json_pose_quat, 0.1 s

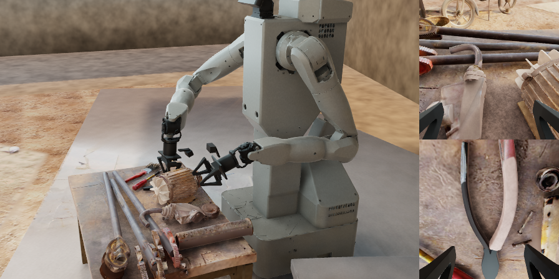R 498 -32 59, 8 2 -100, -12 99 2, 67. L 451 237 148, 93 -2 -37, -2 -100 1, 89. Camera 959 1764 889, -32 -88 -34, -94 34 0
{"right": {"position": [0.498, -0.032, 0.059], "rotation": [0.041, -0.058, 0.997, 0.010], "gripper": 0.067}, "left": {"position": [0.451, 0.237, 0.148], "rotation": [0.007, 0.827, -0.004, 0.562], "gripper": 0.089}}

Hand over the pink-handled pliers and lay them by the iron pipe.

{"right": {"position": [0.501, -0.028, 0.058], "rotation": [0.046, -0.080, 0.996, 0.006], "gripper": 0.068}, "left": {"position": [0.451, 0.238, 0.151]}}
